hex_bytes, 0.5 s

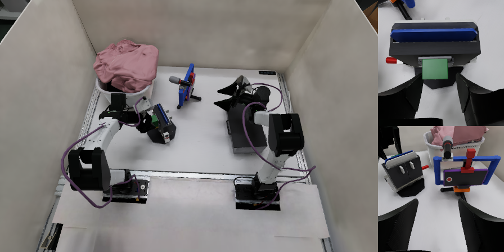R 159 781 596, -96 -6 28, 28 2 96, 70. L -161 848 491, 76 54 36, 45 -3 -89, 58. Camera 988, 2 87 48, 100 -2 0

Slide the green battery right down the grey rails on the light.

8008008008008008002E47FD8098517F28007FF51B
